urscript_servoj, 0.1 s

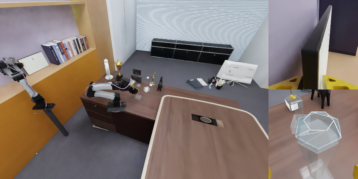R joints -84 22 21 -28 -25 -13, 92 -609 164, 50 -74 -45, -83 -55 0, 83. L joints 58 101 80 18 67 1, 370 710 340, 99 -16 -2, -16 -99 2, 19. Camera -829 -583 908, 77 -1 -64, -2 -100 -1
servoj([-1.4658, 0.3874, 0.3683, -0.4931, -0.4321, -0.2238]) # right
rq_move(30) # right
servoj([1.0199, 1.7641, 1.3983, 0.3160, 1.1758, 0.0235]) # left
rq_move(205) # left

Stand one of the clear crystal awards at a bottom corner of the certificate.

servoj([-1.4049, 0.4469, 0.3312, -0.3514, -0.3496, -0.1737]) # right
servoj([1.0327, 1.7140, 1.3327, 0.3849, 1.0587, -0.0084]) # left
rq_move(195) # left
